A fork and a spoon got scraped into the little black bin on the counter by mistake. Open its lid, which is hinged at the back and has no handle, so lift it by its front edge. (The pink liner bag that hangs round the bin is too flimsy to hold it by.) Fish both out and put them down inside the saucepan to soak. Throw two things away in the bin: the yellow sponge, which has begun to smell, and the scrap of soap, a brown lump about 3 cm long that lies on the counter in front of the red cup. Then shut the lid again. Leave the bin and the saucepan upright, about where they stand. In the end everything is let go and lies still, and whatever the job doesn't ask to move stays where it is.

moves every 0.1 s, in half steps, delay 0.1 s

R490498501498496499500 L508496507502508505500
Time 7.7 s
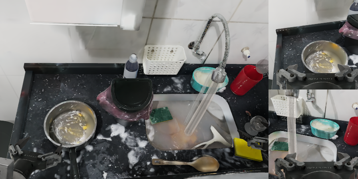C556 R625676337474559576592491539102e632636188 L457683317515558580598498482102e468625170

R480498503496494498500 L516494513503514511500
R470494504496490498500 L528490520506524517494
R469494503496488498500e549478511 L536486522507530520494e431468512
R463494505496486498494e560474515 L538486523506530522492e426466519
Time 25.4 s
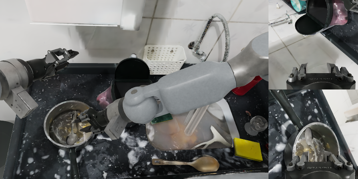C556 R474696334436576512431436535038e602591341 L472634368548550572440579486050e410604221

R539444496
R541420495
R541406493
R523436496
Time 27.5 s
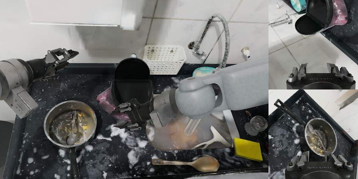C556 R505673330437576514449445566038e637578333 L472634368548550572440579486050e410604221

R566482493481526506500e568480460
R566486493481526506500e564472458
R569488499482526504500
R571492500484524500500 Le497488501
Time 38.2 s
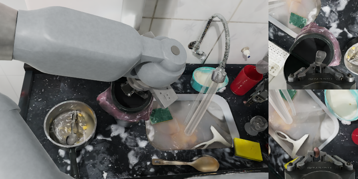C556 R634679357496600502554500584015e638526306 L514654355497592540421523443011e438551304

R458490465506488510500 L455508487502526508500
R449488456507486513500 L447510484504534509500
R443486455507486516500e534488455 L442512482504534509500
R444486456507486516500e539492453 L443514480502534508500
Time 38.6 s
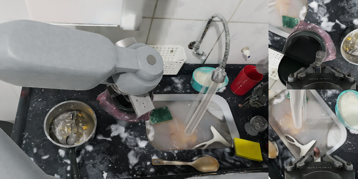C556 R625677351488599507546500589015e641523300 L506655354501590543410520461011e429553294

R437486461509486516500 L445514479502534508500
R436486463509486516500 L445516479504532509500
R435488464507482513500 L450520479504532509500
R435488469507478513500 L453524478501532510500
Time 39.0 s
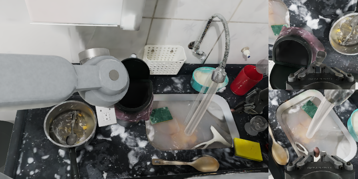C556 R613674344477597511536498593015e647522293 L496658352506589545402514485011e416559277

R431488476507476513500e522508485 L452532476502532508500
R432490479508478511500e525512488 L452538476504532509500
R427488483509478512500 L455548470502530508500
R426488482507478513500 L460548473502532508500
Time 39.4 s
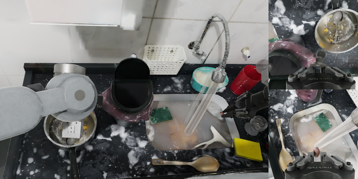C556 R600672339467594511521495598015e650522290 L487664348510588546401506511011e408572258

R427488487507478513500 L465556476501530507500
R428490490508478511500 L467560484502526505500
R430490491506478506500e503514515 L472566489501512503500
R430490491506476501500e496510520 L474570493
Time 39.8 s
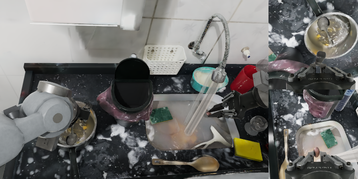C556 R585669337458590511505491599015e650524292 L482675345515588545405501531011e405584243

R426488493506476501500 L484570500
R428490494505476498500 L485572503
R430490498506476497500 L486570504
R430488503509478496500 L486572504
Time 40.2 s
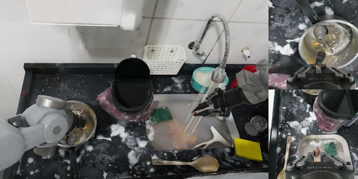C556 R571667336457590508489486598015e646524297 L479688345516588545405501531011e405582248

R431488505509478496500 L488560505
R429488504506476497500e467504532 L487552502
R431492510506478497500e467510535 L492542502
R430492516508478498500 L494538499
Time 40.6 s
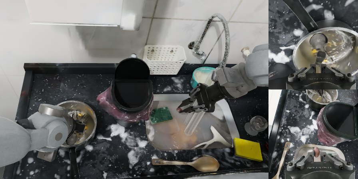C556 R558664338458591506473481594015e637523303 L478699346516588545405501531011e407578259

R432496520506480497500 L496520500499502502518
R434500525506482494500 L497508501499500502518
R434504532504484493500 L499500502500500500513
R437504536504486493500e460526544
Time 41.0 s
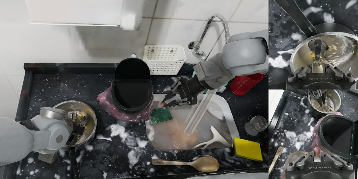C556 R545663342461592504460478589015e627524310 L477703345515588544405501531026e407578263

R440506542504490493500e469536547 L496480495
R437508543503490495500 L493460492
R443510542506488494500 L499438490
R451510539506490494500e472538539 L500428491
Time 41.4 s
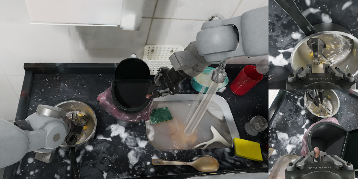C556 R533665350465594504451479585015e618529318 L476698344515589544405501531028e406580255

R464508528503492495500e496544537 L502438496
R461526522500492496500 L503450504499492490500
R461544522500490491500 L501458507491482484500
R465560513501490489500e460562544 L497460514488478480505
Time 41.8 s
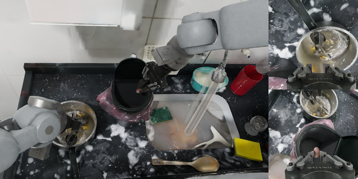C556 R526669356470595504444479581015e612536325 L476687342518589542404506527028e405587240

R474566506501490489500e475574546 L492462518488476480505
R477572496499492490500 L489464519487476479506
R480572498500492488500 L491464520487476477500
R487572499500492488500e475574532 L487464523487474479500
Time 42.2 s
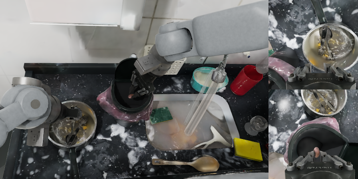C556 R522681357477597503437483576015e604548332 L476681344526590535403524510033e405589238

R495574502500494488500e491586534 L488466521487476479500
R487574495497496494500 L489464524488476480505
R489572496498494492500 L488464521487476479505
R490570497499496493500e486576517 L489464524487476479505
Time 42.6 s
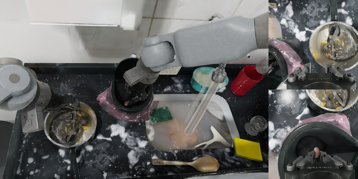C556 R520696358485599502433488573015e599562337 L474674347535588531409540489037e405589238

R491566500e506586519 L488464525487476479500
R486564492 L490466522487476479500
R489564496 L488464521487476479500
R492540498499500502516e504550505 L488464521487476479505
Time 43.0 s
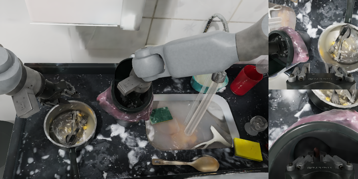C556 R519708358487599502431490572015e598575340 L474668350545585528420552469040e405587240

R497516496498500499516e514536503 L489464524486474481505
R501478498497502501512 L490466522486474481506
R504456500 L490464522487476479500
R508436502 L489470519488478480505
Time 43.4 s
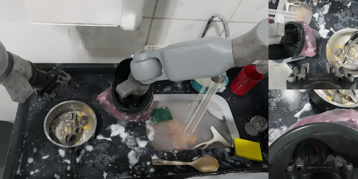C556 R519709357487599501431490572030e599579340 L473661352553580527437559450046e405586241

R509428500501502503500 L490474518488482484500
R506430501502502505500e549478495 L493478512490484485500
R509432500501504507500e557484495 L492486510497492494500
R505430496499508511500 L495496504
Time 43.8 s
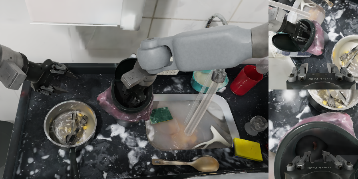C556 R520696358485599502432488573030e607572340 L472656355559576528450562439050e405585242

R505432496499506511500
R509432496499510511505
R516434493497514510505
R516438495497514510500
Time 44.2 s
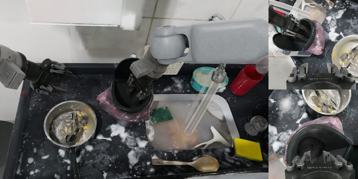C556 R522682357478598502439485578033e617567337 L472656355559575528451562439050e405585242

R508460498499508506500
R508470498499506506506
R508470493497508505506e518468487
R511468497497510505500e515462485
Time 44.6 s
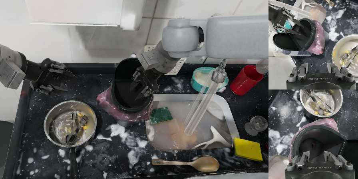C556 R524674355474596501445484582038e624564335 L472656355559575528451562439050e405585242

R511474501501506503500
R510484499499504502500
R506488497499504502500
R505488498499504502500e500470488
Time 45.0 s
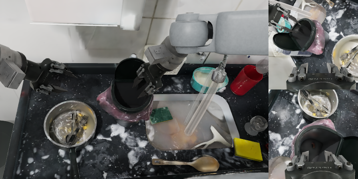C556 R525669355472596502449483584040e627559333 L472656355559575528451562439050e405585242

R503486499499504502500e495464488
R508488502500504500500
R505490498
R505494498
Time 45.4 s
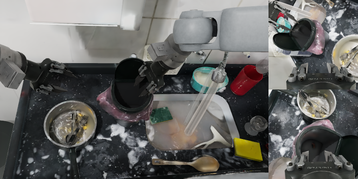C556 R526667355470596502451483586040e627554331 L472656355559575528451562439050e405585242

R503496499e495480493
Re494480494
hold
hold
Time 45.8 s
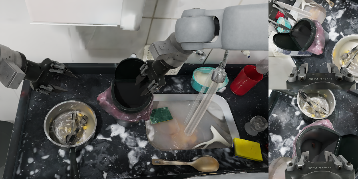C556 R526666355470595502452483586040e627552330 L472656355559575528451562439050e405585242

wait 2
R512500491499504502500
R527500480496508503500
R546498470495514502506
R554496464495516502506e542466466
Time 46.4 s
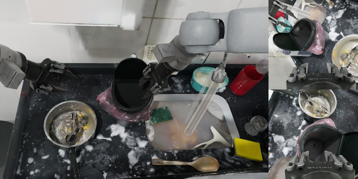C556 R530666352469595502456484588041e631551328 L472656355559575528451562439050e405585242

R558496457495516502508e540456460
R562498461496516498505
R564502462496518500506
R561502463495518502500
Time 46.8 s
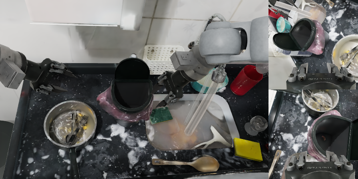C556 R541665344469595502467487593050e640546321 L472656355559575528451562439050e405585242

R564504467494518499507e533464457
R565506469495516497505e518452455
R571510480498514492508
R569514479496516491506
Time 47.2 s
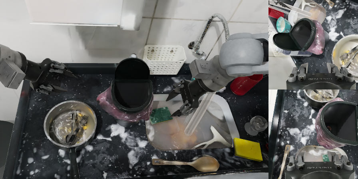C556 R553666338471596502478491597057e647541314 L472656355559575528451562439050e405585242

R566516484496516491508e507470470
R566518484496516491505e498462471
R570518488497514489508
R569520488494514490506
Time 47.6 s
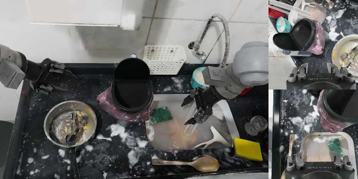C556 R567670334477597503488495599066e650537308 L472656355559575528451562439050e405585242

R567520491496516491508e497476480
R568520489496516491505e486468481
R569522490497514489508
R568524489497516489506
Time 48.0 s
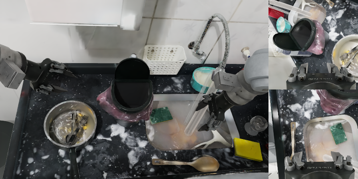C556 R580674332484599502498498600075e650533304 L472656355559575528451562439050e405585242

R566524488496512486508e477476496
R565524490495508484505e457466504
R569524495497506480507
R567526494497504480500
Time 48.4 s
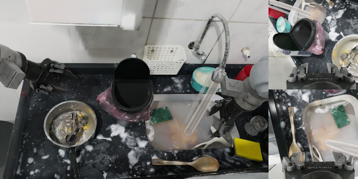C556 R593679330494600500506501600083e646529304 L472656355559575528451562439050e405585242

R566528493497504480507e445480522
R566528493497504480500e430480528
R570528493497502476507
R566532493496502477505
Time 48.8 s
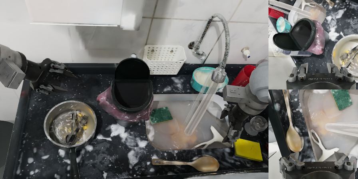C556 R607684328509600498508501600091e636527308 L472656355559575528451562439050e405585242

R561536493495504479507
R563538494496504477505e429512546
R558542493497502480500e423516549
R560542494497500480500
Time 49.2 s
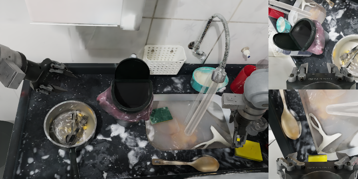C556 R619691327523597496510502599098e628530315 L472656355559575528451562439050e405585242

R551544494495502484500
R539540496496500486500
R530532499499500490500e469532531
R517518498498500495500e472516519
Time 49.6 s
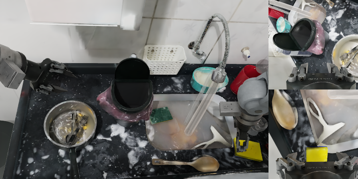C556 R628699326533594494511503599099e621536323 L472656355559575528451562439050e405585242

R516516500498500495500
R515518501499500493500
R517516498499500493500
R513514501
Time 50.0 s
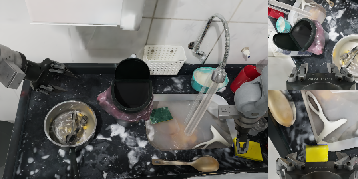C556 R632702326537593493511503599099e617540327 L472656355559575528451562439050e405585242

R511512501499502497500
R511510501500502496500
R511510501
R510510499499500497500
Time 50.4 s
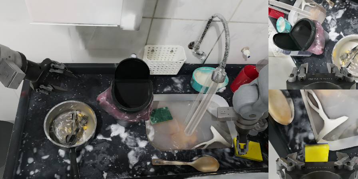C556 R634704326540592493511503599099e616543328 L472656355559575528451562439050e405585242

R509508500e484510507
R506504501e485506506
R504502502
hold
